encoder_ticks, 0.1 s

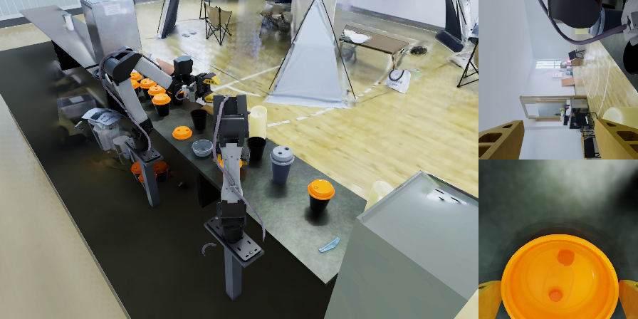R joints 53 100 60 -35 3 12, 218 -30 31, 19 18 -96, 66 -75 -1, 88. L joints 1 79 33 46 77 88, 296 151 244, 24 -97 0, 0 0 -100, 56. Camera -426 -849 852, 51 60 -62, 77 -64 0
2656,3184,2732,1646,2087,2180,88,2055,2942,2425,2576,2924,3054,56

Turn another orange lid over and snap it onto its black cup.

2650,3208,2753,1636,2083,2168,83,2055,2942,2425,2576,2924,3054,57
